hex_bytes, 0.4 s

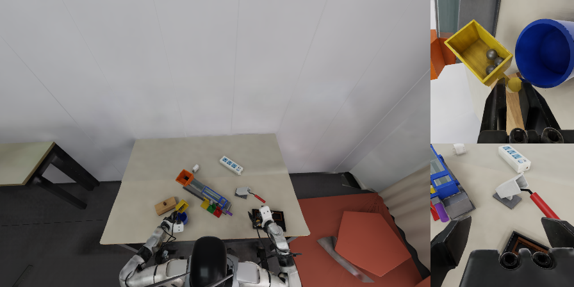R 195 961 330, -36 47 81, 92 1 40, 80. L -255 1020 335, 24 55 80, -10 83 -54, 13. Camera 1093, -2 76 65, 100 3 0

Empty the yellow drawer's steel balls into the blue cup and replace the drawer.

8008008008008008000448037FE7FE8058097FEFFF
